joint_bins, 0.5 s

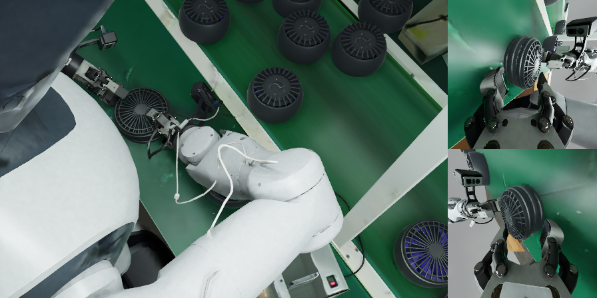R joints -2 -95 -53 -81 72 -13 -3, 262 189 45, -5 79 -61, 26 -58 -78, 70. L joints 11 -22 66 -89 -31 -53 17, 225 308 46, 45 -75 -49, 10 -50 86, 62. Camera 92 -301 1025, 24 33 -92, 81 -58 0

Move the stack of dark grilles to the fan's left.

131 130 129 123 128 129 127 148 134 139 112 126 128 132 114 129
